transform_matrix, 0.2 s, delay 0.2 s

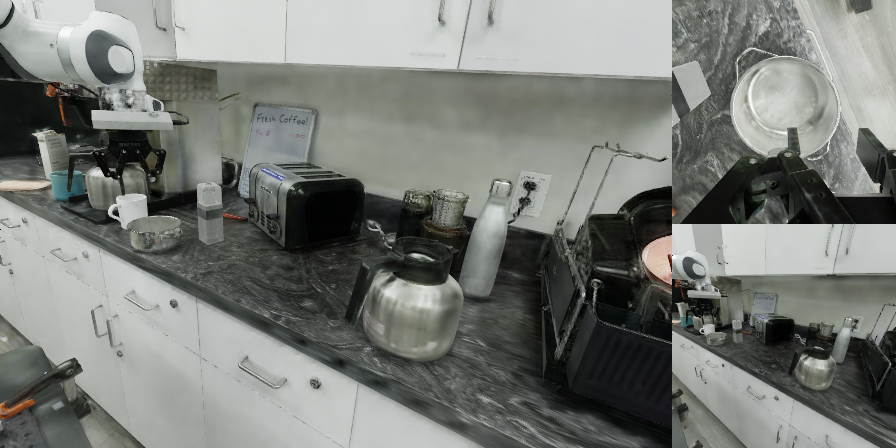R 413 344 149, 2 -1 -100, -96 28 -2, 47. Camera 128 -471 379, 74 58 -35, 64 -76 9
matrix: -0.282 -0.959 0.016 0.413 -0.959 0.282 -0.005 0.344 0.001 -0.016 -1.000 0.149; gripper: 0.047

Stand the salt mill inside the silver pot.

matrix: -0.702 -0.712 0.002 0.502 -0.712 0.702 -0.001 0.307 -0.001 -0.002 -1.000 0.204; gripper: 0.073
